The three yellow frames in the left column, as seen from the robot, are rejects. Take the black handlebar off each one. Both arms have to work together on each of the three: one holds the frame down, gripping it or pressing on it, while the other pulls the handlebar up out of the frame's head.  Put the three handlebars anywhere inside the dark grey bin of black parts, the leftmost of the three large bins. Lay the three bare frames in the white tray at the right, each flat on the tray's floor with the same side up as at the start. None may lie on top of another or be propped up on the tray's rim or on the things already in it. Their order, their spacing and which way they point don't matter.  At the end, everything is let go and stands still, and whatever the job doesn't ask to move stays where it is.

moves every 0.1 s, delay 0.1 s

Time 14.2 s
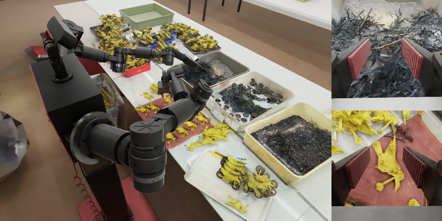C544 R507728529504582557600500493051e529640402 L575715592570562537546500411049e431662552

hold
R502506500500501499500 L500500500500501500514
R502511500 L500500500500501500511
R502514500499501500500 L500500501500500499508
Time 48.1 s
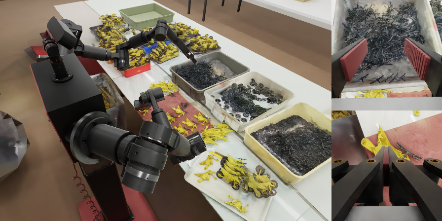C544 R466733501487577562598500522000e519680377 L550682570555577531550499414058e435658551

hold
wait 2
L494508492498499501500e499504498
L477532469492497506500e496514491
L453558441487494512500e491527482
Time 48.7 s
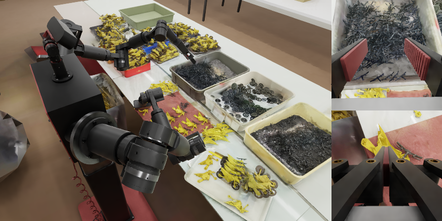C544 R466733501487577562598500522000e518680378 L545688566552581529554495416058e433662549

L430574419483492516500e485537474
L409578408482491520500e478543469
L396569409483491522500e474543465
L393555418486491522500e471540464
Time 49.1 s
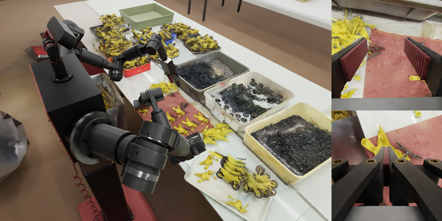C544 R466733501487577562598500522000e518680378 L510718530524596511568491428058e426676538

L401538432489491520500e472533466
L421523450492494516500e476524472
L451511470495497509500e484515482
L481504488498499503500e493506493
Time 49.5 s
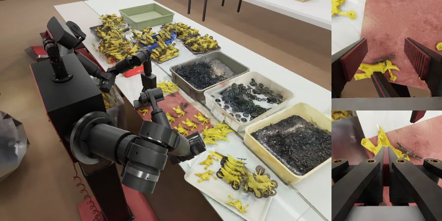C544 R466733501487577562598500522000e518680378 L477730509500600501577500436058e418687528

L496501497
hold
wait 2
L499506498e496502499
L496516493e489506497
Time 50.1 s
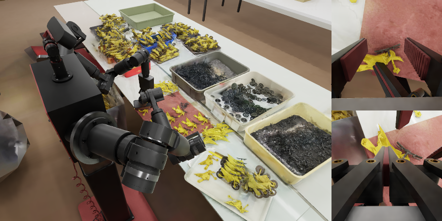C544 R466733501487577562598500522000e518680378 L476730508501600500577499436058e415688526

L495518491e488507497
L496510495e493503498
L499503499
hold
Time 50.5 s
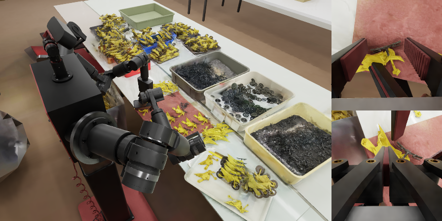C544 R466733501487577562598500522000e518680378 L475735505501600500577499436058e413690526

hold
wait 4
L500500500500500500479
L500500500500500500479
L500500500500500500487
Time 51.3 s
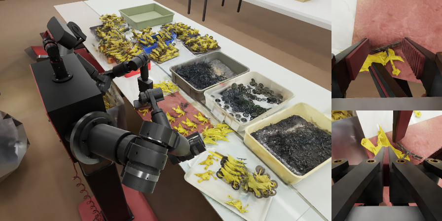C544 R466733501487577562598499522000e518680378 L475735506501600500577499436050e413690526

L500500500500500500489
L500500500500500500489
L500500500500500500489
L500497500
L500495500
L500493500
Re508494504 L499491500e506494510
